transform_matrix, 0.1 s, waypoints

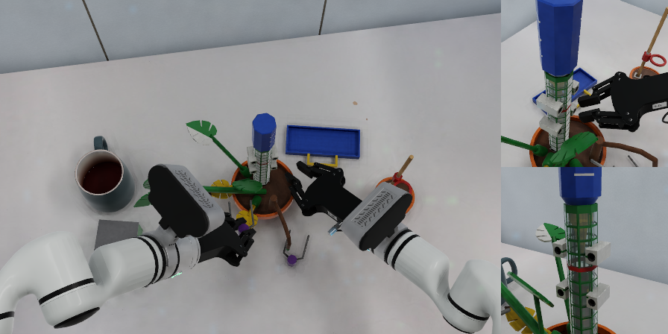R 440 -90 79, 74 57 -37, 61 -79 0, 20. L 340 6 148, 31 -58 -75, -83 -56 8, 15. Camera 102 23 1030, 35 -4 -94, -11 -99 0
right matrix: 0.292 0.612 0.735 0.440 0.229 -0.791 0.567 -0.090 0.929 0.003 -0.371 0.079; gripper: 0.020
left matrix: 0.467 -0.826 0.315 0.340 -0.597 -0.557 -0.577 0.006 0.653 0.082 -0.753 0.148; gripper: 0.015

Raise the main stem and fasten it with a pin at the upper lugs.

right matrix: 0.292 0.612 0.735 0.440 0.233 -0.791 0.566 -0.090 0.928 0.006 -0.373 0.079; gripper: 0.021
left matrix: 0.472 -0.821 0.321 0.343 -0.587 -0.565 -0.580 0.025 0.658 0.086 -0.748 0.142; gripper: 0.000
